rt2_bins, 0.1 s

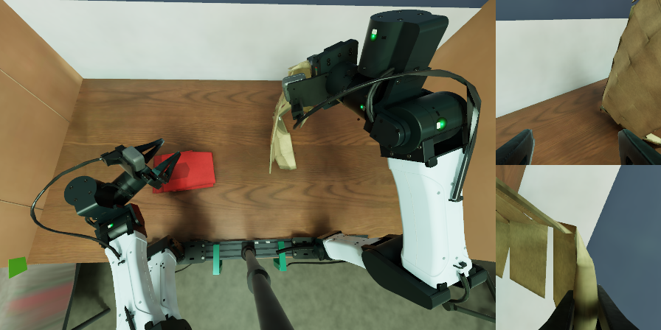R 388 -127 472, 86 18 -47, 40 34 85, 12. L 269 215 310, 75 -66 -3, -66 -75 1, 55. Camera 65 30 785, 32 -4 -95, -3 -100 4

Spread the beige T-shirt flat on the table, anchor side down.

0 138 131 135 132 114 127 255 128 128 128 128 128 128 114
